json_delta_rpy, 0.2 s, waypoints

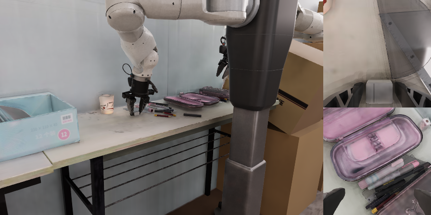R 281 -283 142, 28 37 -89, 80 -60 0, 82. L 395 211 13, 26 -4 -97, -14 -99 0, 36. Camera -405 869 315, 68 -69 -26, -71 -70 1

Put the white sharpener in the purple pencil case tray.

{"right": {"position": {"x": 0.0, "y": -0.1, "z": -0.1}}, "left": {"position": {"x": 0.0, "y": -0.1, "z": 1.8}, "rotation": {"roll": 0.1, "pitch": 0.2, "yaw": 0.1}, "grip": 0.43}}
